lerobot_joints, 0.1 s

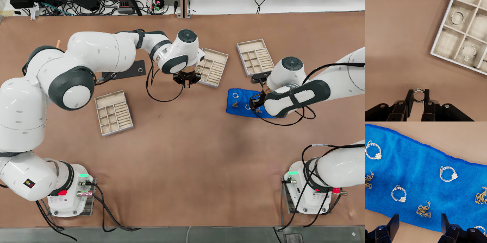R joints 14 1 11 -161 -1 162 14, 329 -364 47, -2 -1 -100, 22 -98 0, 68. L joints -36 44 -16 -90 16 132 -58, 457 -4 55, 0 -1 -100, 0 -100 1, 21. Camera -113 14 1035, 35 1 -93, -1 -100 -1
{"right_j1.pos": 14.5, "right_j2.pos": 1.3, "right_j3.pos": 11.1, "right_j4.pos": -161.0, "right_j5.pos": -0.8, "right_j6.pos": 161.9, "right_j7.pos": 13.8, "right_grip.pos": 76, "left_j1.pos": -36.2, "left_j2.pos": 43.7, "left_j3.pos": -16.1, "left_j4.pos": -89.9, "left_j5.pos": 15.8, "left_j6.pos": 132.0, "left_j7.pos": -57.8, "left_grip.pos": 24}

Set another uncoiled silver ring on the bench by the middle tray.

{"right_j1.pos": 13.8, "right_j2.pos": 3.9, "right_j3.pos": 10.4, "right_j4.pos": -162.4, "right_j5.pos": -3.1, "right_j6.pos": 167.0, "right_j7.pos": 12.9, "right_grip.pos": 76, "left_j1.pos": -38.3, "left_j2.pos": 47.4, "left_j3.pos": -15.2, "left_j4.pos": -86.3, "left_j5.pos": 16.7, "left_j6.pos": 131.8, "left_j7.pos": -60.3, "left_grip.pos": 0}
